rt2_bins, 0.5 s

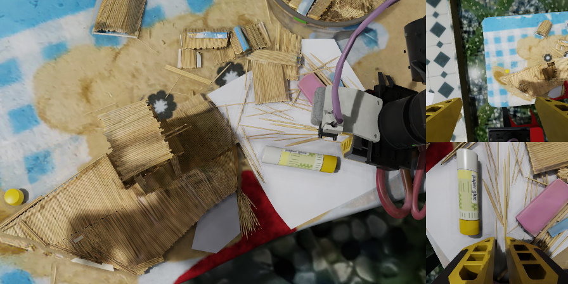R 269 -216 18, 16 37 -92, 90 -43 -1, 13. L 277 274 305, 45 -1 -89, -2 -100 0, 94. Camera 163 4 756, 21 -6 -98, -30 -95 0

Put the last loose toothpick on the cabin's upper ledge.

0 121 125 126 128 128 128 217 128 128 128 128 128 128 0
